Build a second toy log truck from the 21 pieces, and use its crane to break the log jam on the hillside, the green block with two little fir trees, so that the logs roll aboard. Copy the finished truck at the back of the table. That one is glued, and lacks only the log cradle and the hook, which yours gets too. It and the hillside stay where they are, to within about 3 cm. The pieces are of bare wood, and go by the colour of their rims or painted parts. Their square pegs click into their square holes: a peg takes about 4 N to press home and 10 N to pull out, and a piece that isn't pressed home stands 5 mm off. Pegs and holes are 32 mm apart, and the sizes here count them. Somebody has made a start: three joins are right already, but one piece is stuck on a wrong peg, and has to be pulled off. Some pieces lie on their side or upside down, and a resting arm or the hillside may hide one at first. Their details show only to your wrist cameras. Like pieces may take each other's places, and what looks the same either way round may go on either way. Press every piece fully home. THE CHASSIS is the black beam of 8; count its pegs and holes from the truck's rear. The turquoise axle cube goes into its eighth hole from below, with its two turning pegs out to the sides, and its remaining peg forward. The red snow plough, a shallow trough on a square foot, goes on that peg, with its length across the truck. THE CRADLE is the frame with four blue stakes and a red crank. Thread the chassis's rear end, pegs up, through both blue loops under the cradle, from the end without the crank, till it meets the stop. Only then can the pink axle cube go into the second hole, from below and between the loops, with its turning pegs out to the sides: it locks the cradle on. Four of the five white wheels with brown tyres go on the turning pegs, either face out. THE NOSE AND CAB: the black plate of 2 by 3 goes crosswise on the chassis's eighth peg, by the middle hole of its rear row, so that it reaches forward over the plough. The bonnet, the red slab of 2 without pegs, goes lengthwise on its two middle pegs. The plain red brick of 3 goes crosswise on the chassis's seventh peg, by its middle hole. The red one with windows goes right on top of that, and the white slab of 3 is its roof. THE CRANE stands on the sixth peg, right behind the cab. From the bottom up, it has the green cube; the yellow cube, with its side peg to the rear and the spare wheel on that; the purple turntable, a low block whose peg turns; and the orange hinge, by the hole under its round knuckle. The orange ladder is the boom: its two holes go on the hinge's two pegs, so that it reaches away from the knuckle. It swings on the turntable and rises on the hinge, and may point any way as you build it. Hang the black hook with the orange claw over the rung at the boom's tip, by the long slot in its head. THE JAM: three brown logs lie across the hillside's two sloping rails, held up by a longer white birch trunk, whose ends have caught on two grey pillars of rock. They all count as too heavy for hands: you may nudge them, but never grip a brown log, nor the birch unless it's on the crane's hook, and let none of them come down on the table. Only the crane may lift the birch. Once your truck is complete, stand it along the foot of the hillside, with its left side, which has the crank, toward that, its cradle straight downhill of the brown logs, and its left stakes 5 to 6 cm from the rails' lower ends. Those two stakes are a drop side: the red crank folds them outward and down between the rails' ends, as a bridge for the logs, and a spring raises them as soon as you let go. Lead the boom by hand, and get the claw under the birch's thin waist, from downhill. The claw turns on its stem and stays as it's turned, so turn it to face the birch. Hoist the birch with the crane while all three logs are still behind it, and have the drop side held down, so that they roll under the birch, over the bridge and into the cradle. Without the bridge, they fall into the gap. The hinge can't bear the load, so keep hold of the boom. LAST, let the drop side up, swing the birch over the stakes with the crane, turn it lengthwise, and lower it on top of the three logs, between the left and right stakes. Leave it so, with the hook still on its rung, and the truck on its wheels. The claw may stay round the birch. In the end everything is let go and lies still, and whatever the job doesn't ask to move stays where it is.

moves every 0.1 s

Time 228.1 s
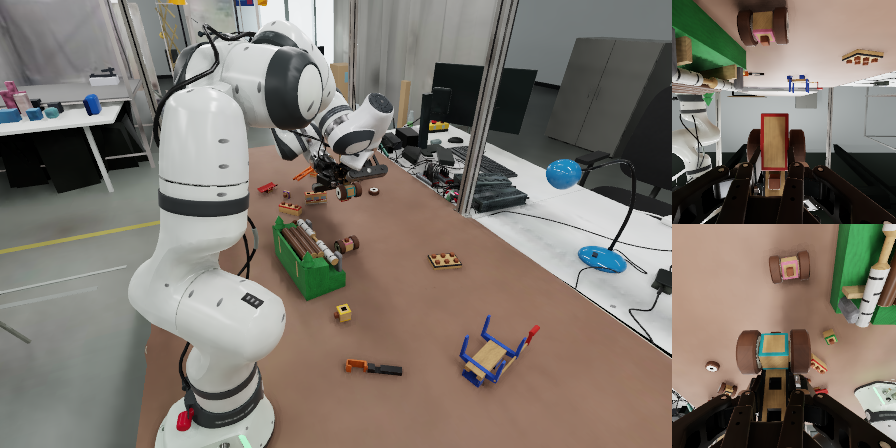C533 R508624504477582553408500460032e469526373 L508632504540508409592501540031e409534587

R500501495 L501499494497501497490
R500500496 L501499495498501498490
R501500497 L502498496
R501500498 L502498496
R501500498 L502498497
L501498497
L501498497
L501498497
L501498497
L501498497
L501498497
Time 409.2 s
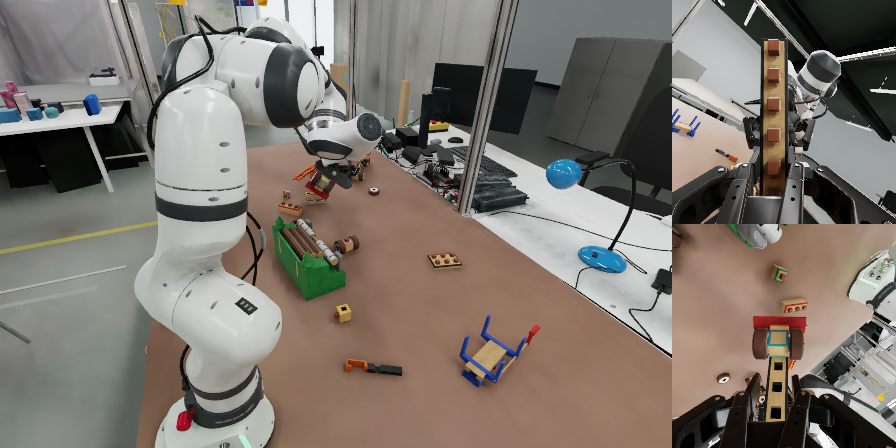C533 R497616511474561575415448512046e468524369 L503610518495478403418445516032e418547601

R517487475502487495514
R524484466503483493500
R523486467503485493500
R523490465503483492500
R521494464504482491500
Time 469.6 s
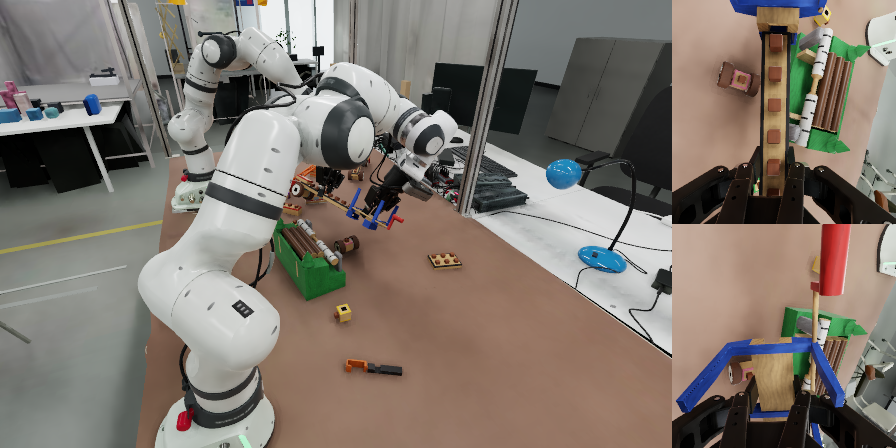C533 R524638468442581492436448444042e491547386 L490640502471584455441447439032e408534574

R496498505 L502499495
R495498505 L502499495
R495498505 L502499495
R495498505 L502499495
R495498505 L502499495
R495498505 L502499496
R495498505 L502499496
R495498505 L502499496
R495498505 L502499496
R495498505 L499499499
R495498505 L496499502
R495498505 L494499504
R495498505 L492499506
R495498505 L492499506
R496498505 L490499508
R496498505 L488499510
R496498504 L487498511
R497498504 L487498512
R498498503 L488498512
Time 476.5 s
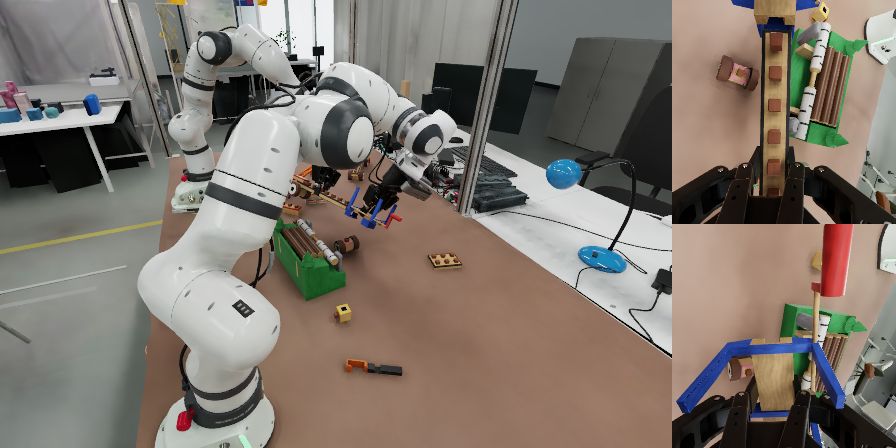C533 R523638469441580493436448443042e491547387 L487639505472584454441447439032e404531575

L502502498
L502502499
L501502500
hold
hold
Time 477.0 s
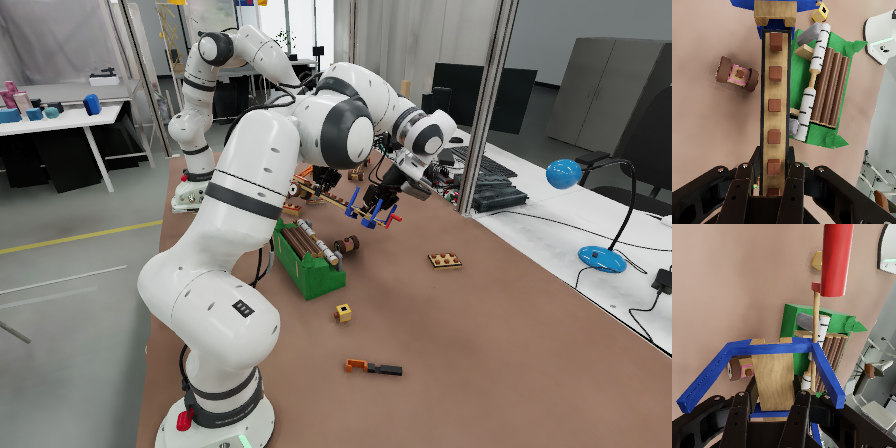C533 R523638469441580493436448443042e491547387 L487640504471584454441446440032e405532575

L501501501
L501500500
hold
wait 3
L500501502
L500501502
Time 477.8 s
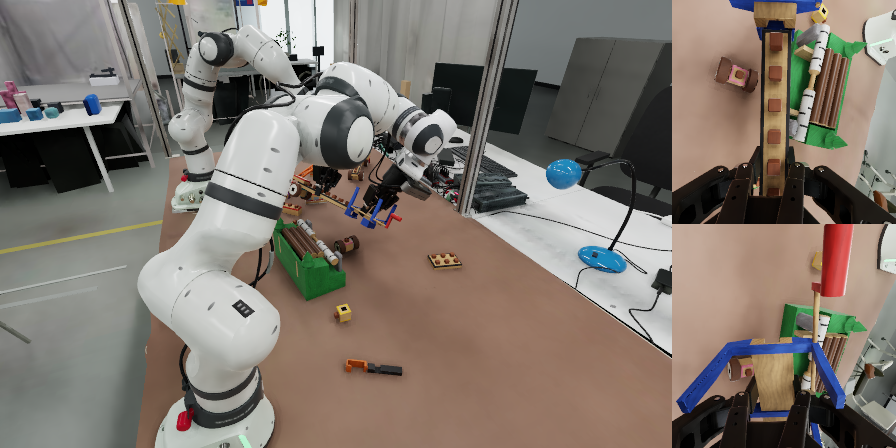C533 R523637469441580493436448443042e491547387 L487640504471584454441446439032e405532575

L500501502
L500501502
L500501502
L500501502
L500501502
L500501502
L500501502
hold
L501501500
L503500498
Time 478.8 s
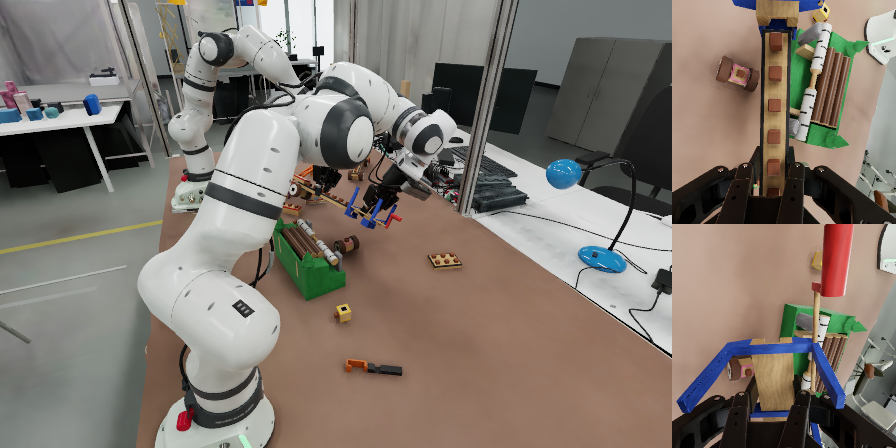C533 R523637469441580493436448443042e491547387 L487640504471584454441447439032e406532575

L503500497
L504500496
L504500496
L505500496
L505500496
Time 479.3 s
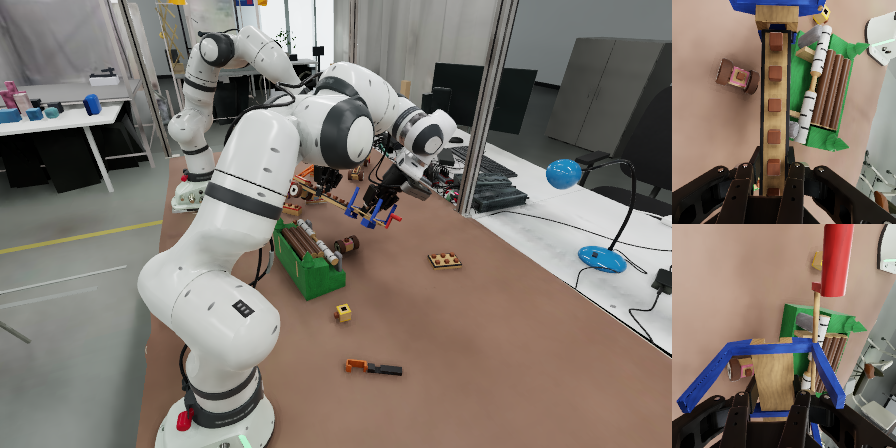C533 R523638469441580492436448443042e491547387 L488640503471584454441447439032e406533574

L505500496
L505500495
L505500495
R499500502 L506500494
R498499502 L506500493
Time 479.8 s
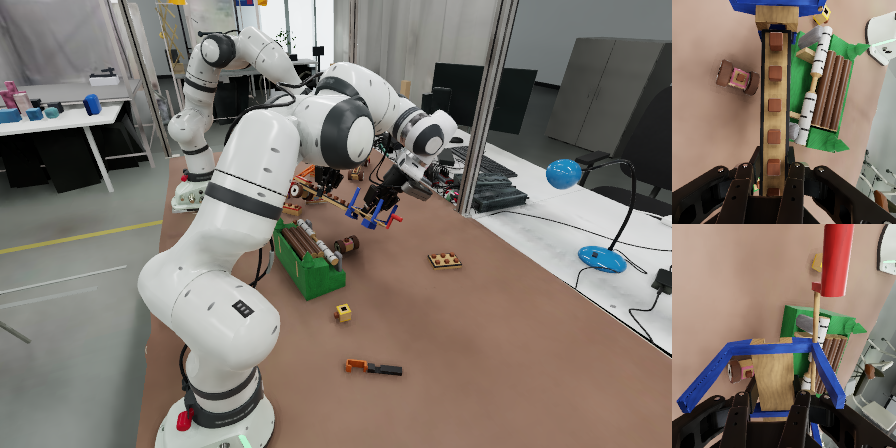C533 R524638468441581492436448444042e491547386 L489640502471584455441447439032e407534574

R498499503 L506500494
R498499503 L506500494
R497499504 L505500494
R497499504 L505500495
R497499504 L505500495
R497499504 L505500495
R497499504 L505500495
R497499504 L505500495
R497499504 L505500495
R497499504 L505500495
R497499504 L505499495
R497499504 L504499495
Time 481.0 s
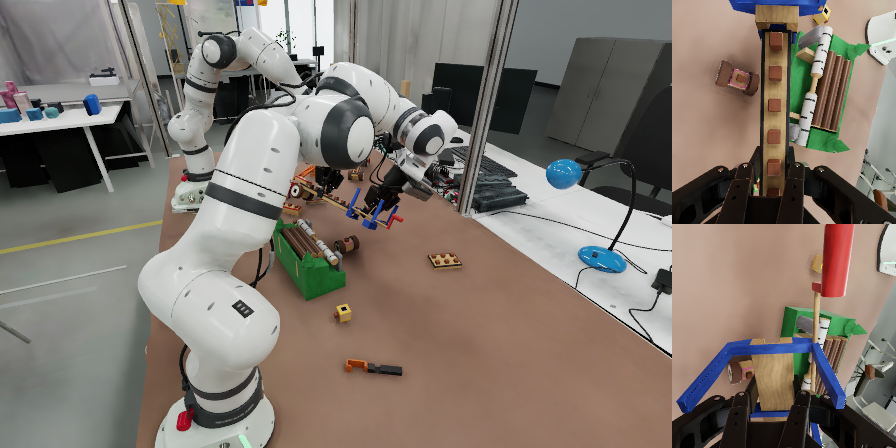C533 R524638468442581492436448443042e491547386 L489640502470584455441447439032e408534574

R497499504 L504499495
R497499504 L501499499
R497499504 L498499502
R497499504 L495499504
R497499504 L494499506
R496499504 L492498508
R496499503 L490498510
R497498503 L490498509
R497499502 L490496510
R498499501 L491495511
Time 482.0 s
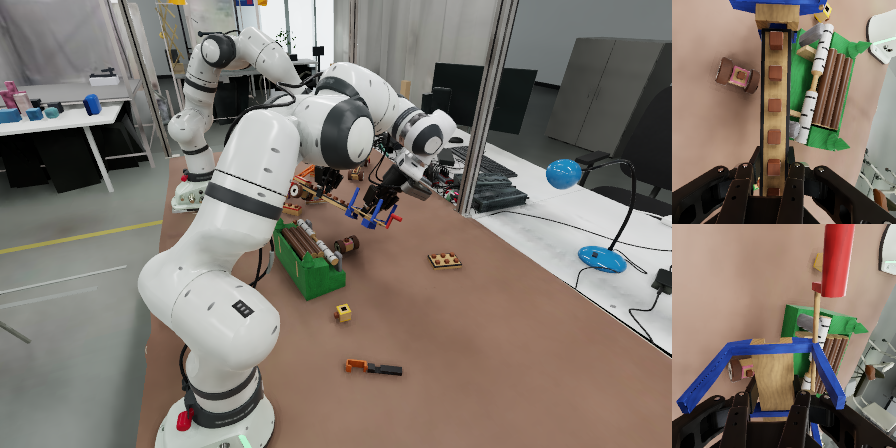C533 R523638469442581492436448443042e491547387 L488641503470584455442447439032e407534574

L491495511
L492496510
L492496509
R500499498 L493496508
R501499498 L493496508
R501499498 L493496508
R501499498 L493496508
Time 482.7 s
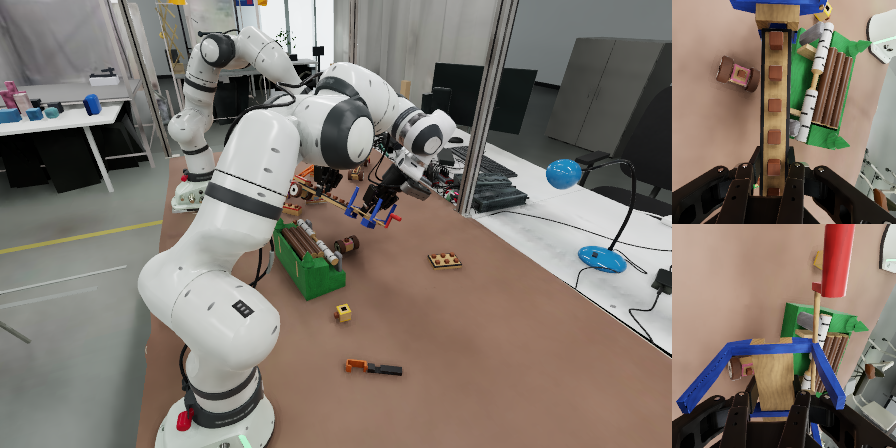C533 R523638469441581493436449443042e491547387 L488640504470584456442447439032e407533574

R501499498 L493496508
R501500497 L493497507
R503501496 L494498505
R504501494 L496499503
R506502493 L497500501
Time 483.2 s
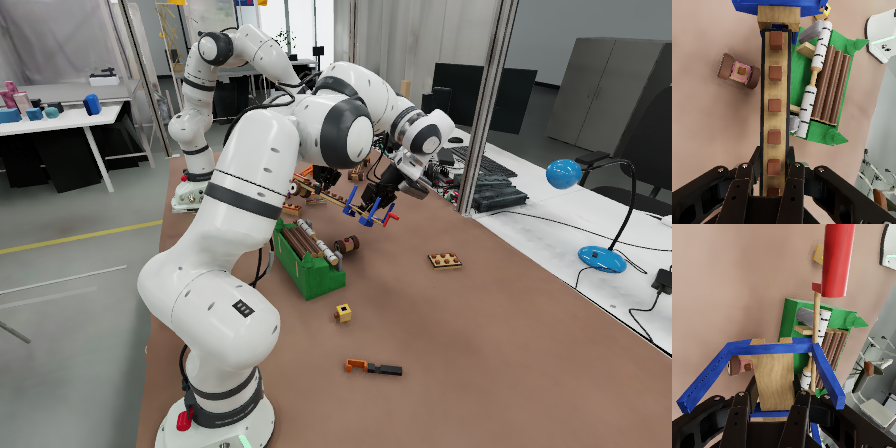C533 R522637471440580494436448442042e491546387 L487639505471584455442447439032e405532575

R506502493 L497501500
R507502493 L498502500
R506502493 L497502500
R506502493 L498502500
R507502493 L498502500
R507502493 L498502500
R506502493 L498502500
R506502493 L498501500
R507502493 L498501500
R507502493 L499501499
R507502493 L500501498
R507502493 L501501497
R507502493 L501501497
R507502493 L502501496
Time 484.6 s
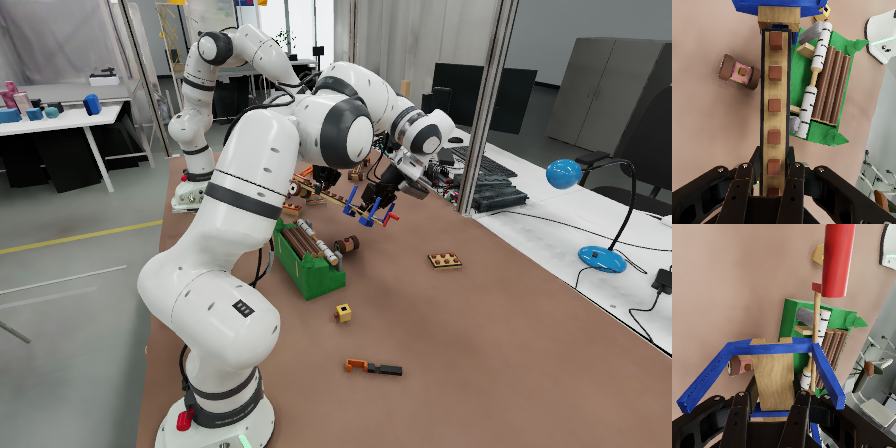C533 R522637470440580494436448443042e491546387 L487639505471584454441447439032e405532575

R506502493 L502501495
R505502495 L501501495
R504502496 L501501495
R503502497 L501501495
R502502497 L501501495
R502502497 L501501495
R502502497 L501501495
R502502497 L501501495
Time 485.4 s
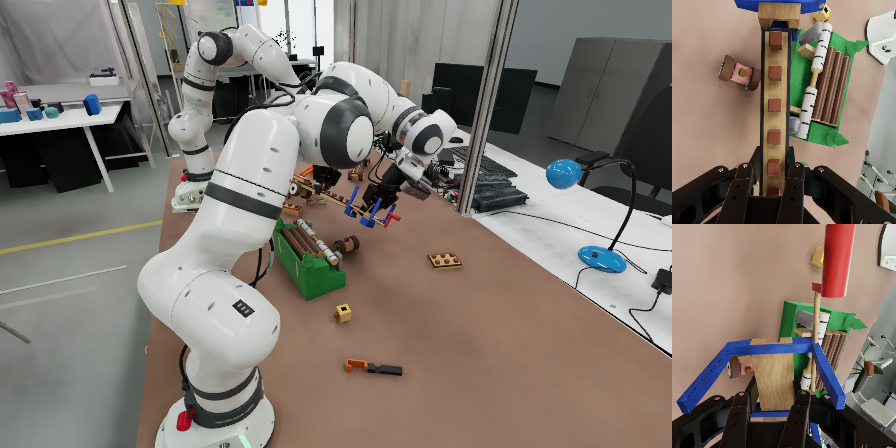C533 R523637469440580494436448444042e491546387 L487639505472584454441447439032e405532575

R502502497 L501501496
R502502498 L501501497
R502501499 L502502498
L502502499
L502502499
L502501499
L503501499
L503501499
L503501499
L503501499
L502501499
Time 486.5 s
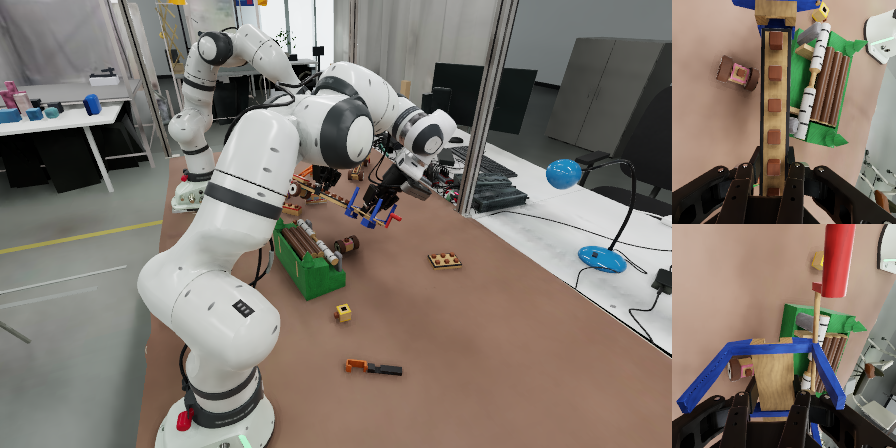C533 R523637469441580493436448444042e491546387 L487639505471584454441447439032e405532575

L504501498
L505500496
L505500496
L504500495
L503501496
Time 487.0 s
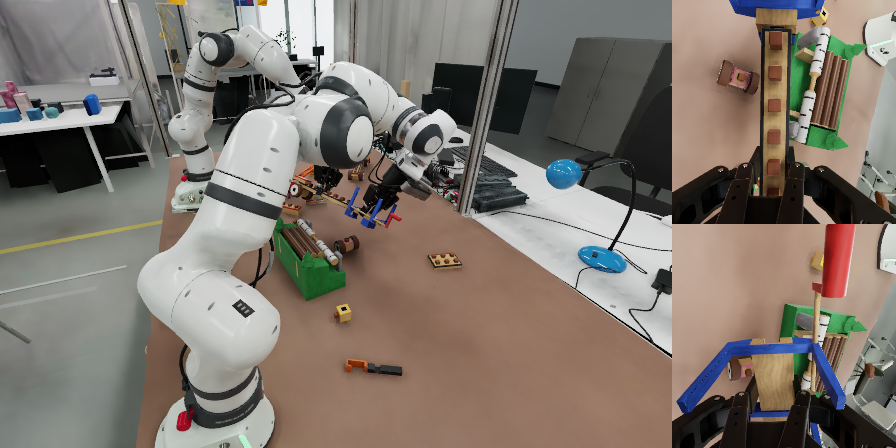C533 R523637469441580493436448444042e491546387 L488639503472584454441447440032e406533575

L503501496
L503501496
L504501496
R499500502 L504501496
R498500503 L504500495
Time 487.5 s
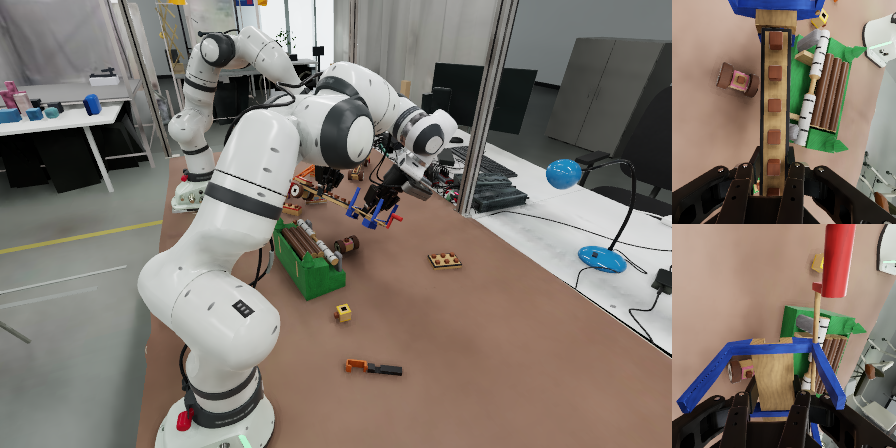C533 R524638468441581492436448444042e491546386 L489639502472584453441446440032e407533574

R497500503 L505500495
R497500504 L505500494
R496500504 L505500495
R496500505 L504500496
R495500506 L503500497
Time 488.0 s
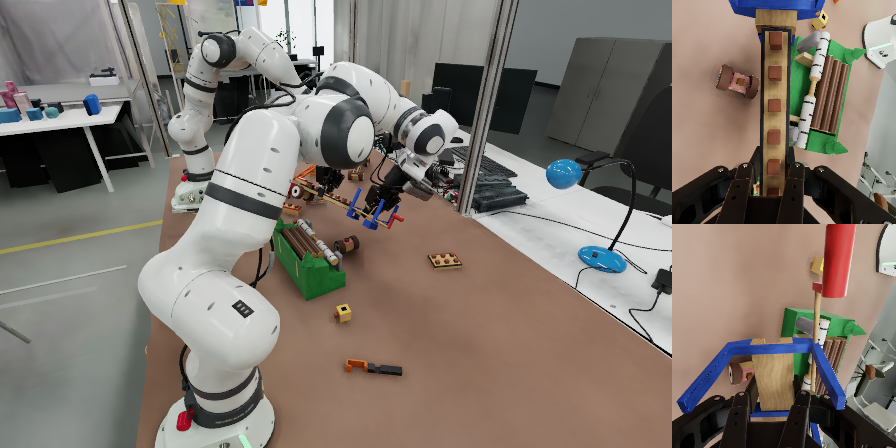C533 R525638467442581492436448444042e491546386 L490640502472584453441446440032e408534574

R494499506 L503499497
R494499506 L503499497
R494499506 L503499497
R494499506 L503499497
R494499506 L503499497
R494499506 L503499497
R494499506 L503500497
R494499506 L503501497
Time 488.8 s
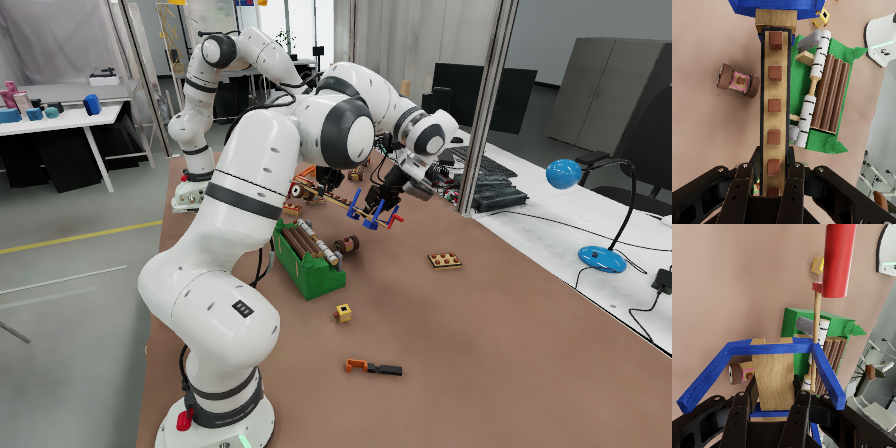C533 R525638467442581492436448444042e491546386 L490639502471584454441447439032e408534574

R494499506 L503501497
R494499506 L503501497
R494499506 L503501497
R494499506 L500500500
R495499506 L498500502
R495499506 L498500502
R495499506 L496500505
R495499506 L494500507
R495499506 L494501508501502501490
R495499506 L494503508502504503490
R496499506 L495504509502506504490
R498499504 L498505508502506505490
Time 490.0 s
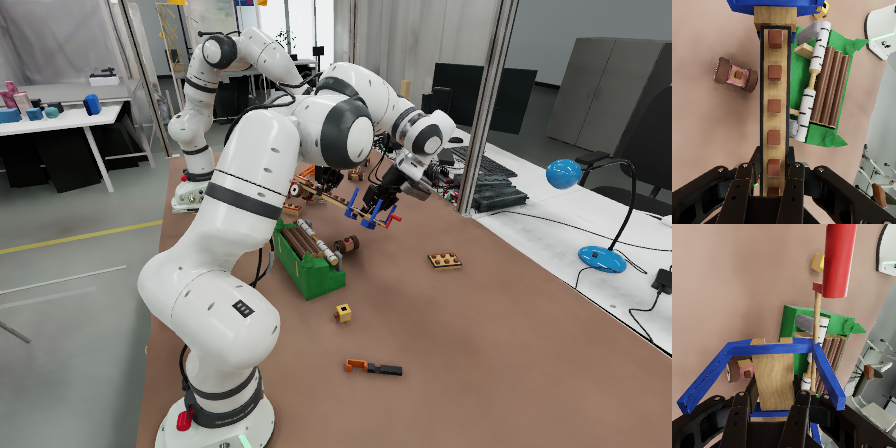C533 R523638468441580491436448443042e491547387 L488639503467584457441446440032e409535574

R501499502 L500505505502505504490
R503499501 L501506504501503503490
R503499501 L502505502
R503499501 L502504501
R503499501 L502504501
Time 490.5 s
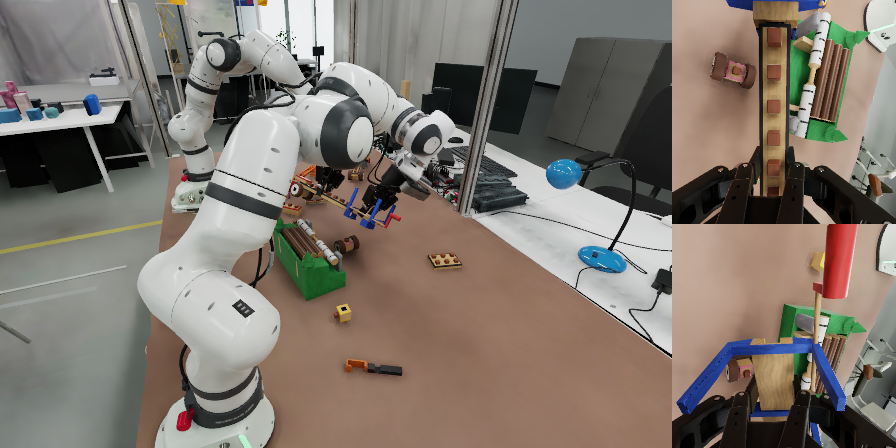C533 R522638468441580491437447443042e491547387 L488640504463583459440445442032e411537574

R503498501 L502504501
R503498501 L502504501
R502499501 L501503501
R502499501 L501503501
L500503501
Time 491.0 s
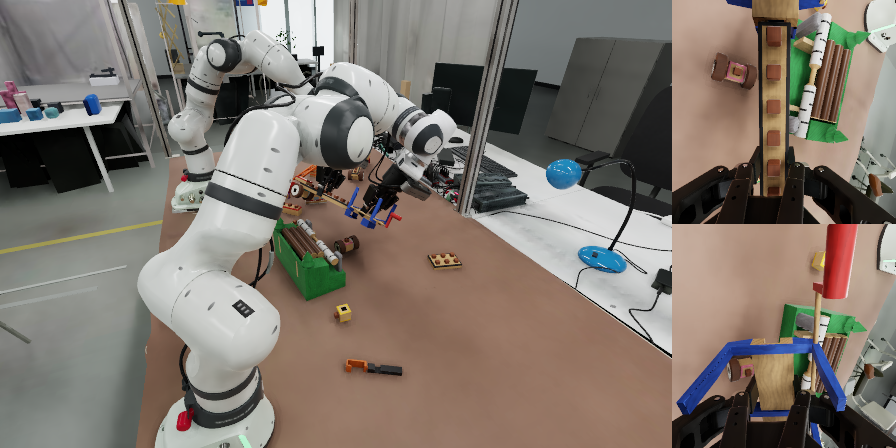C533 R523638469441580492436448443042e491547387 L489640504463583459440445442032e411537574

L500503501
L500503501
L500502501
L500502501
L500502501
L500502501
L500502501
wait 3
L498501503
L496500504
L494500507
L492500509
L492500508
L492500509501501501490
L491499509
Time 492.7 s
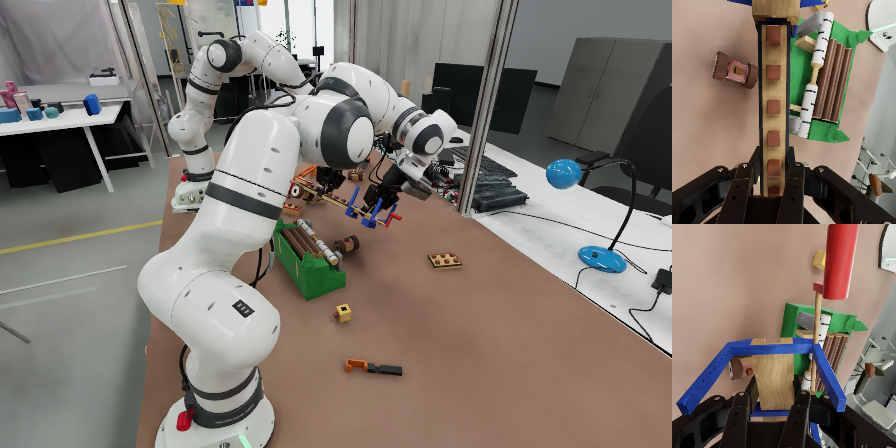C533 R523638469441580493436448443042e491547387 L489641504463583459440445442032e412538574

L492498509503503503490
R500500498 L493496509504504504490
R501501497 L495495508505505505490
R502501495 L497494507505505505490
R503502495 L497495506504504504490
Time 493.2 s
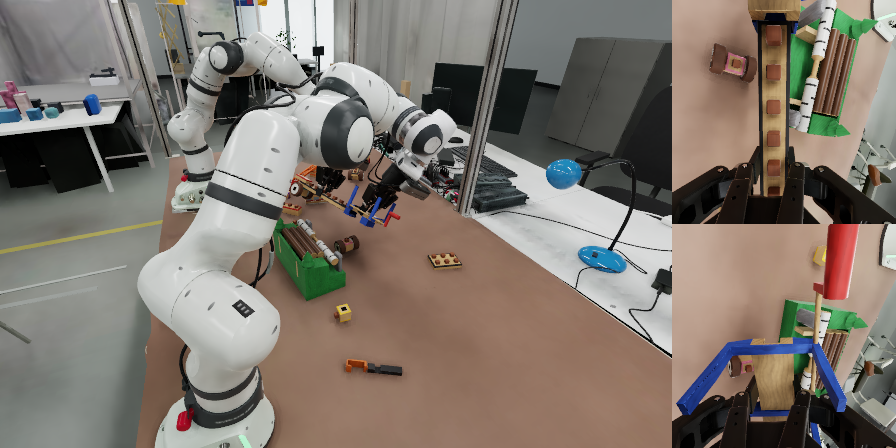C533 R522637470440580494436448443042e491547387 L488640505459584464440445442032e413539573

R503502494 L497495507503503504490
R503502494 L497496505502502503490
R503502494 L498497503501502502490
R503502494 L498498503
R503502494 L497498503
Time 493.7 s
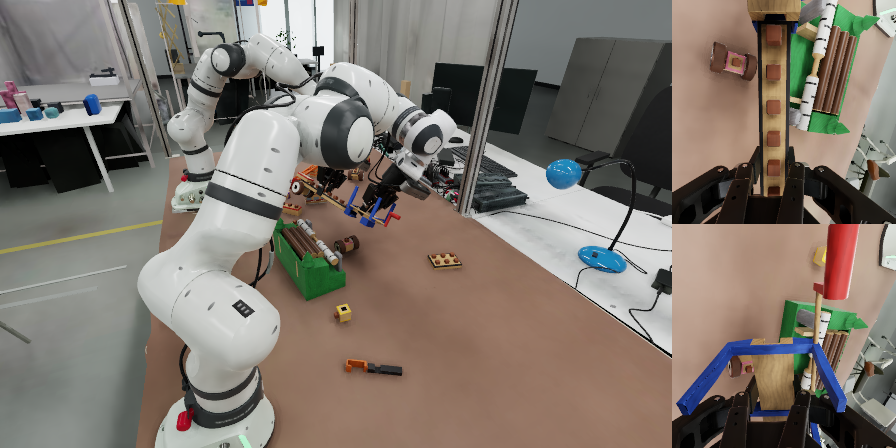C533 R523637470440580494436448443042e491547387 L488640505457584467440445442032e415541572

R502501495 L497498504
R502501496 L496497504
R501501496 L496497505
R501501497 L495497505
R501500497 L495496506
R501500497 L495496506
R501500497 L495496506
R501500497 L495496506
R501500497 L495496506
R501500497 L495496506
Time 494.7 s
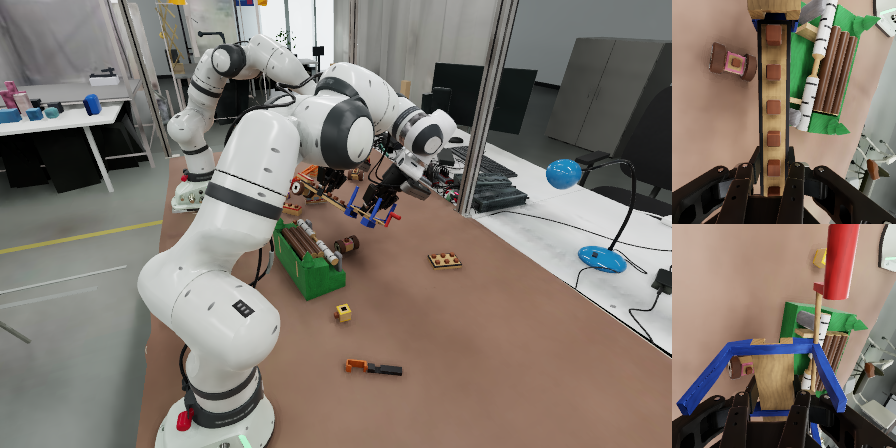C533 R523637469441580493436448443042e491547387 L488640505456584467440445442032e415542572

R501501497 L496496505
R501501497 L497496504
R501501497 L498497503
R501501497 L498497502
R501501497 L498497502
R501501497 L498497502
R501501497 L498497502
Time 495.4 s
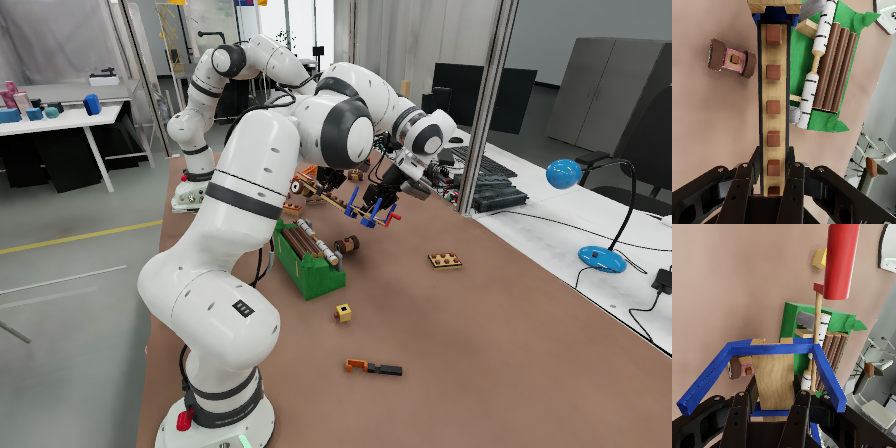C533 R523637469441580493436448443042e491547387 L488640505455583467440445442032e415542572

R501500498 L499497502
L499498502
L499499502
hold
L498500501
L498501500
L498501500
L498501500
L498501500
L498501500
L498501500
L498500500
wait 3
L498501498499499500490
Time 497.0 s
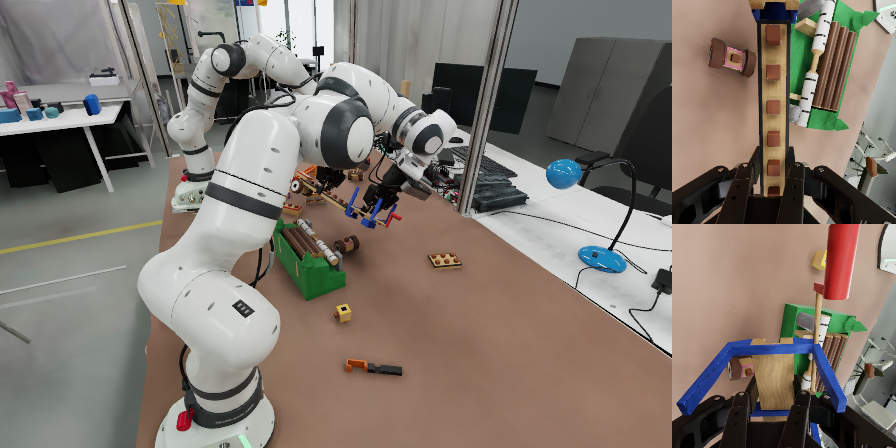C533 R523638469441580493436448443042e491547387 L488639506455583467440445442032e415541572

L497503497498499500490
L498503496
L500502495
L502501494498498499490
L504500493498498499490
L505500492498498499490
L505501492498498499490
L506501491498498499490
L507501490498498499490
L508501489498498499490
L510501488498498499490
L511501487498498499490
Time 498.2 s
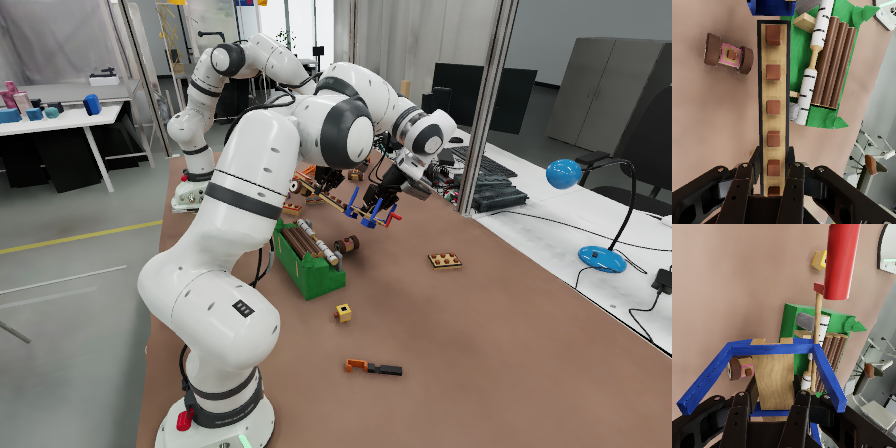C533 R523637469441580493436448443042e491547387 L486640506454583468440445442032e415541572

L513502486498498499490
L514502485498498499490
L515503484498497499490
L514504485498497500490
L513505486498497500490
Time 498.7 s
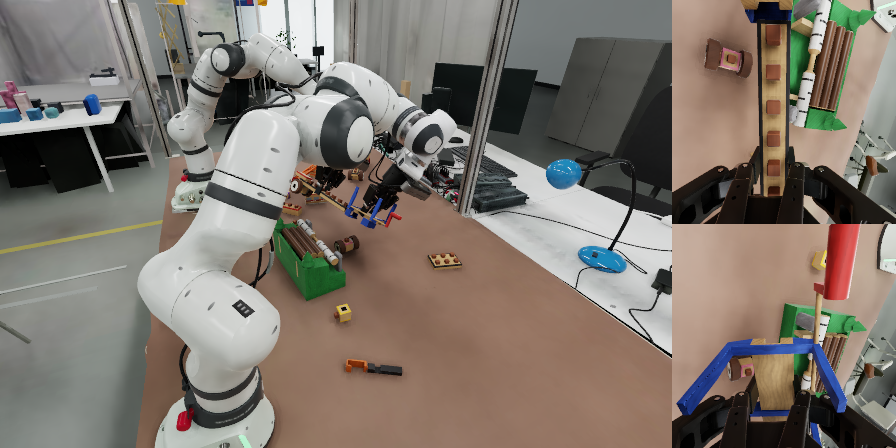C533 R523637469441580493436448443042e491547387 L487639505455583467439445443032e415541572

L512505487499497500490
L511505487
L511505487
L511504487
L511505488499497500490
L511505488499497500490
L511505488499497500490
L511505488499497500490
L511505488499497500490
L510504489
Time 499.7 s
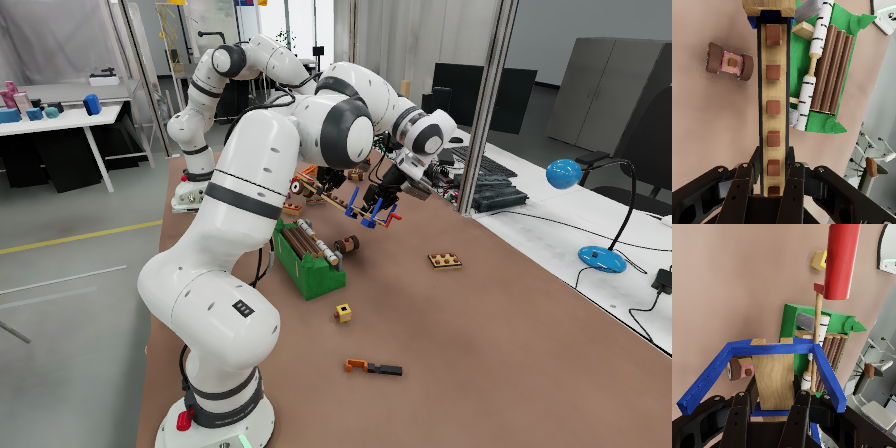C533 R523637469441580492436448443042e491547387 L488640504455583467440445442032e416542572

L508503491
L505501494
L503500496
R499500502 L502500497
R499500502 L501499497
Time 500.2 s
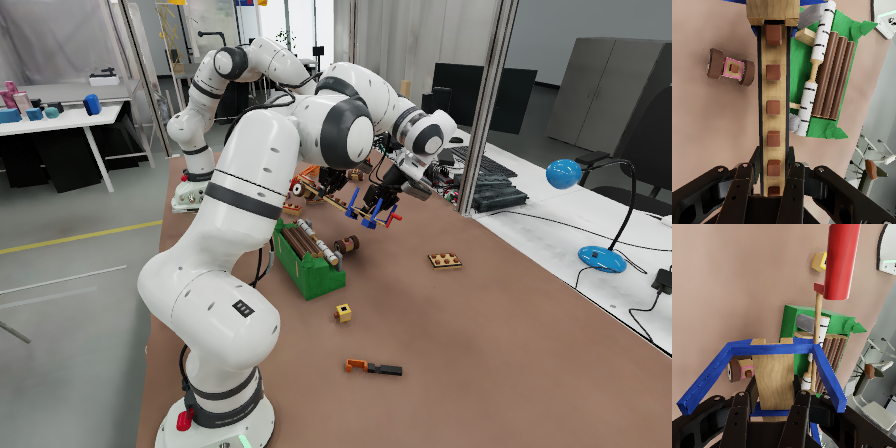C533 R523638468441581492436448444042e491547387 L490640502456583466440444442032e417544571

R499500502 L501499498
R499500502 L501499498
R499500502
R499500502
R499500502
R499500502
R499500502 L500501498498499499490
R499500502 L500503498498499498490
R499500502 L500504497497499498490
L499504497497499498490
L500504497497499498490
L500503497
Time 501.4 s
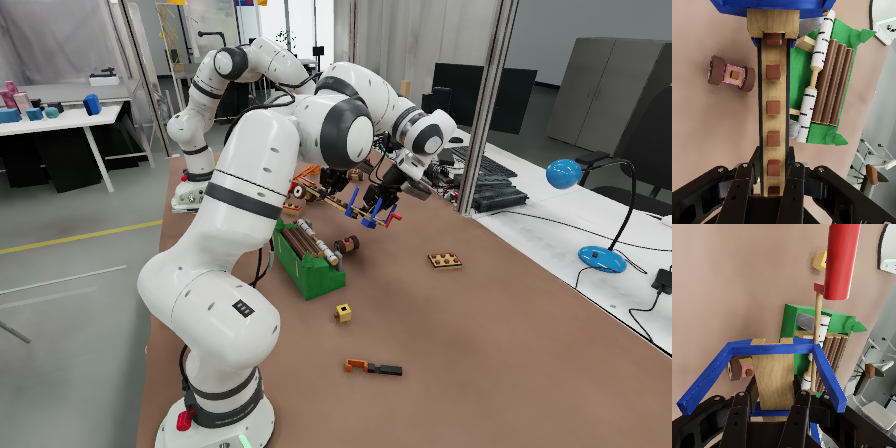C533 R523637469441581493436448443042e491547387 L491641500458583464440444442032e417544571

L502502495
L504502493
L507502490
L510501487
L512501485
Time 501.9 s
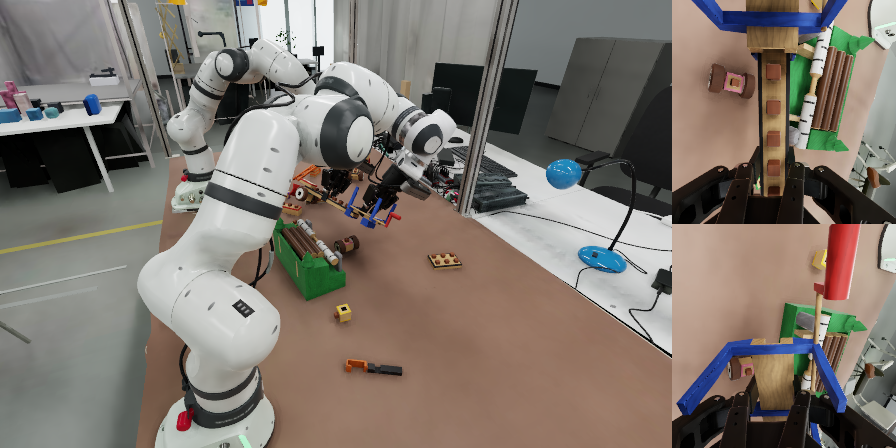C533 R523637469441580493436448443042e491547387 L493642497459583463440445442032e419546570

L513501484
L512501485
L511500487
L509500491
L508499493
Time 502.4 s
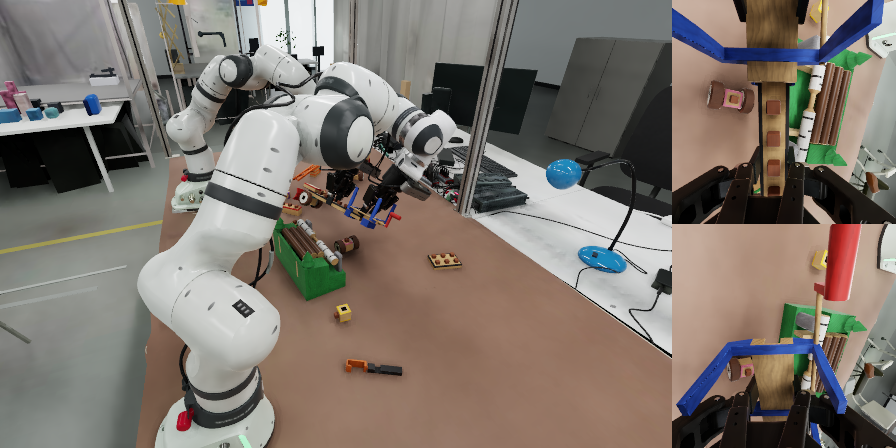C533 R523638469441580493436448444042e491547387 L497642492459583461440444443032e422550568

L508498494
L507498494
L506498496502502501490
L505498496502502501490
L505498497502502500490
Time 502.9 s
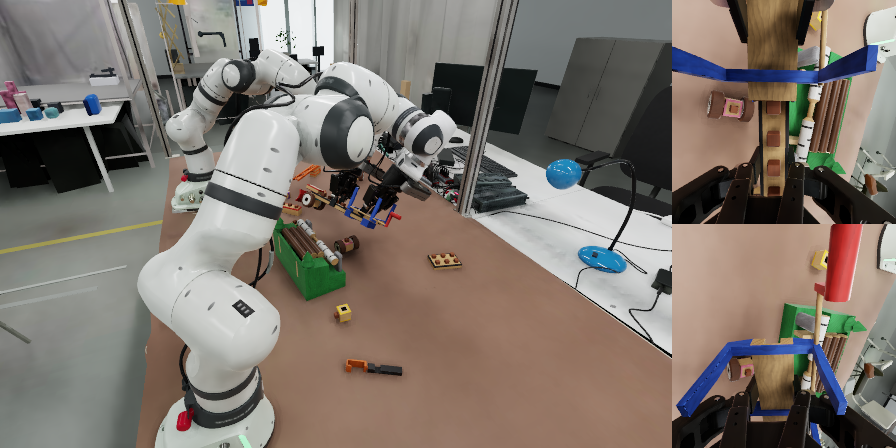C533 R523638469441580493436448444042e491547387 L500642489459582461441443443032e424554566

L505499497502503500490
L503499499502503500490
L501499500502502500490
L499498502502502501490
L498498504502502501490
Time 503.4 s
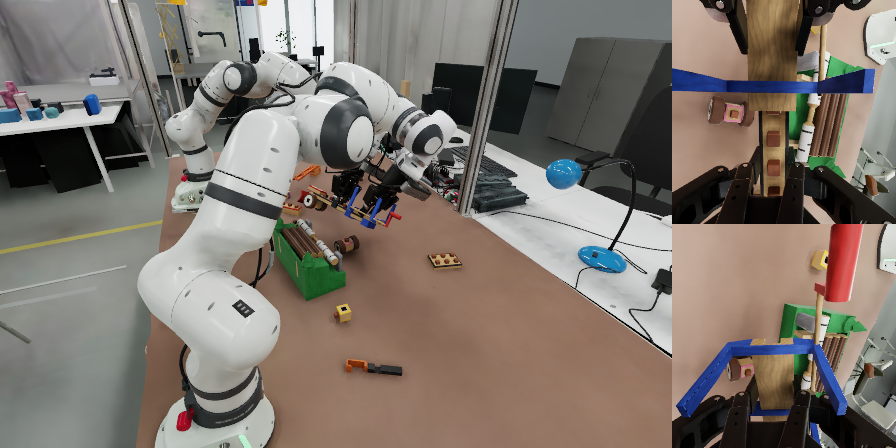C533 R523638469441580493436448444042e491547387 L501642487459582461441443443032e425556565

L498498504502502501490
L498498504502502501490
L498498504502502500490
L498498504502502500490
L497498504502502500490
L497498504502502500490
L497498504502502500490
L497498504502502500490
L497498504502502500490
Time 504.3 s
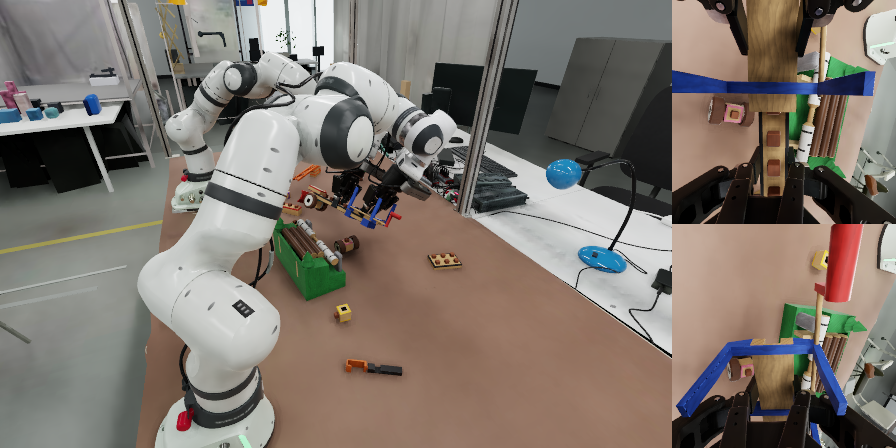C533 R523638469441580493436448444042e491547387 L502642487459583461440444443032e425556565

L497498504502502500490
L497499504
L497499503
L497499502
L498500502
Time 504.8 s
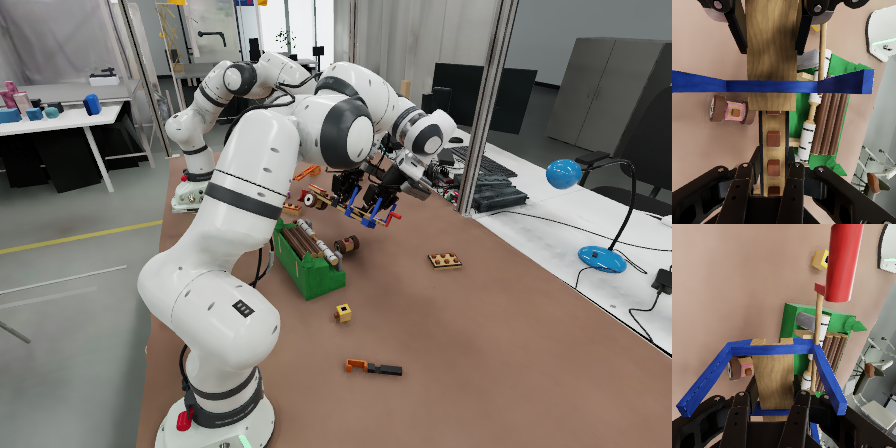C533 R523637469441580493436448443042e491547387 L501642488459583462440445443032e425557565

L498500502
L499500500
L500500499
L501500498
L502500497
L503500496
L503500495
L504500494
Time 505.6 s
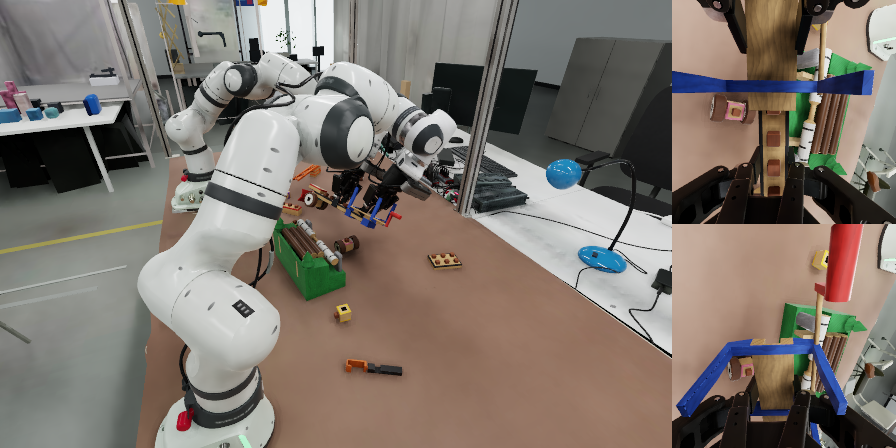C533 R523637469441580493436448443042e491547387 L501642488459583463440445443032e426557564

L504500494
L504500493
L504500493
L504500494
L503500494
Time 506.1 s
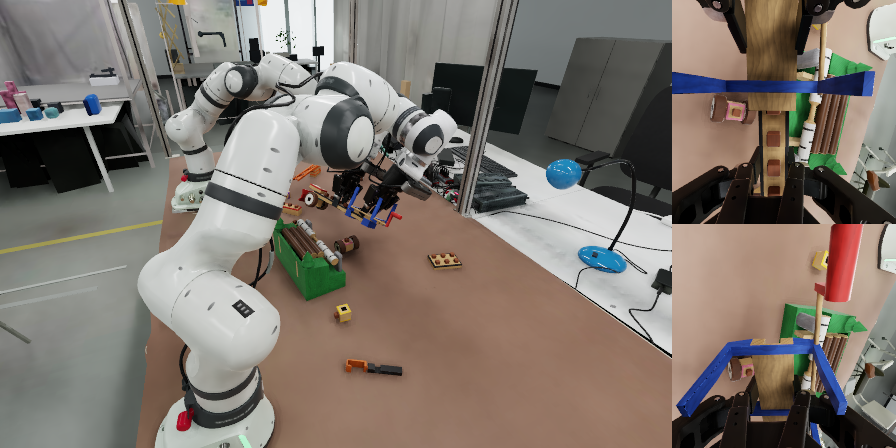C533 R523637469441580493436448443042e491547387 L502642488458583464440445443032e426558564

L503500494
L503500494
L503500494
L503500494
L503500495
L502500496
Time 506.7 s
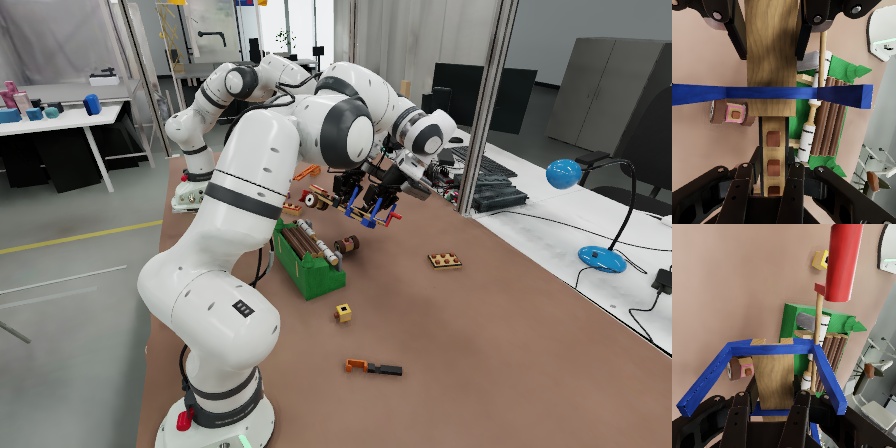C533 R523637469441580493436448443042e491547387 L502642487458583464440445443032e426559563

L502500497
L501500498
L501500498
L501500498
L501500498
L501500498
L501500498
L501500498
L501500498
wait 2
L501499498
R500500501 L502499498
R499500502 L502499497
R499500502 L503499497
R498500502 L502499497
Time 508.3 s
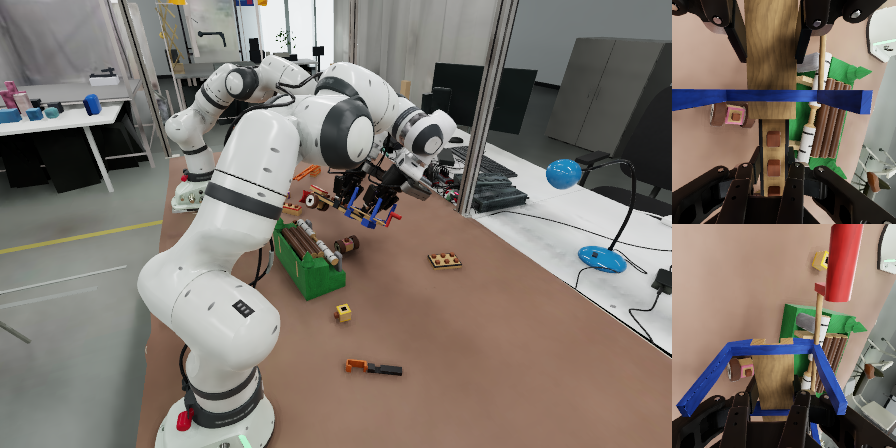C533 R523638469441580492436448443042e491547387 L503642486459583463440445443032e427560563

R498499503 L502499498
R498499503 L501499498
R498499503 L501499499
R498499503
R498499503
R498499503
R498499503
R498500503
R499500502
R499500502
R499500502
R499500502
R499500502
R499500502
R499500501500501500514
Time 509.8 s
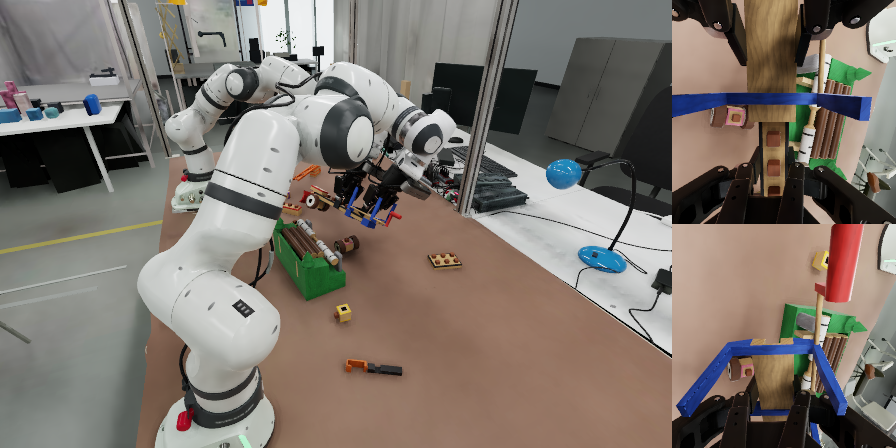C533 R523637469441581492436448443042e491547387 L503642486459583463439445443032e427560563

R500500500500501500508 L499500500
R500500500500501500508
hold
R504497497 L499502502
R508494496 L499503503
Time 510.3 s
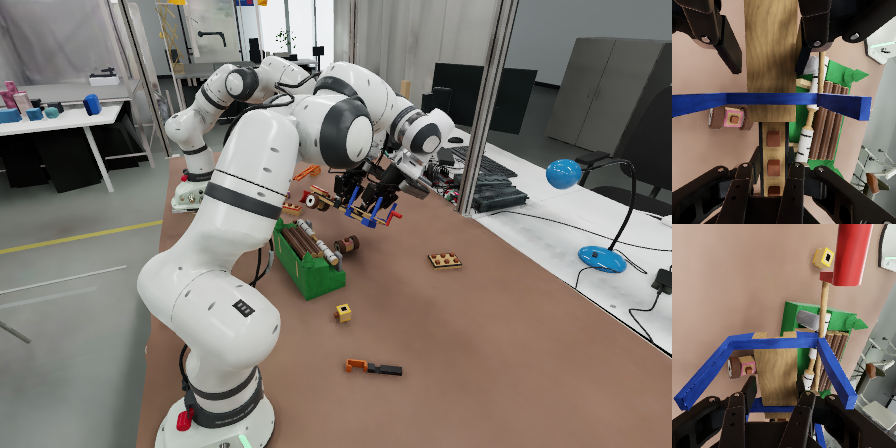C533 R522637470442581493436448444050e491547387 L503642485459583462440444443032e427560563

R512489497 L499503503
R516484496 L499503503
R519480496 L499503502
R519479494 L499502502
R518481493 L499502502
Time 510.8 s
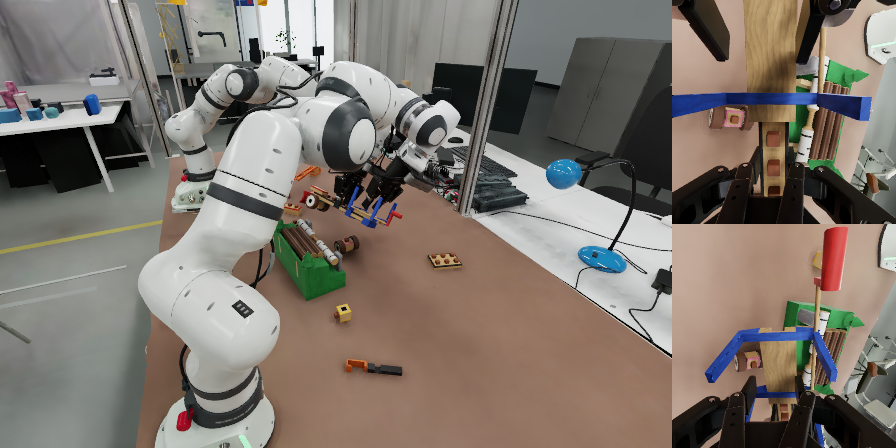C533 R526632471442582494435450443050e492548387 L503642485459583462440444443032e427560563

R515485493 L499502503
R513489493 L499502503
R511491493 L499502503
R510491492 L499502503
R510491492 L499502503
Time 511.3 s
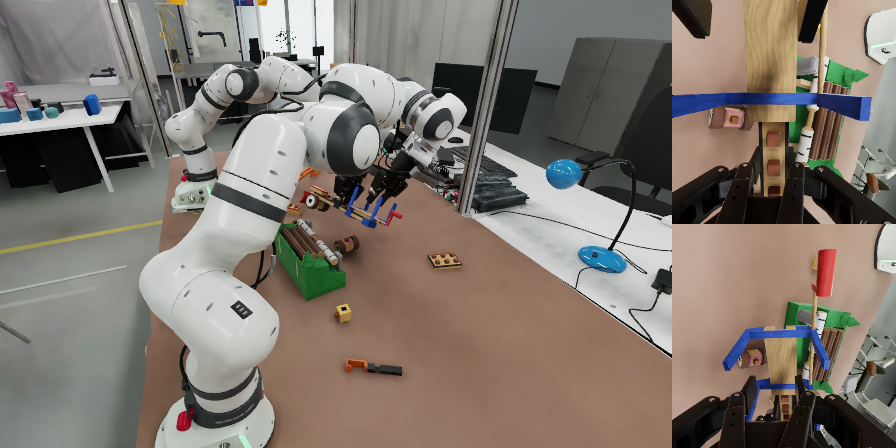C533 R529628472442581494435450443050e494550387 L503642485459583462440444443032e427560563

R510490492 L499502503
R509492491 L499502503
R507494491 L499502503
R506497491 L499501503
R505498490 L499501503
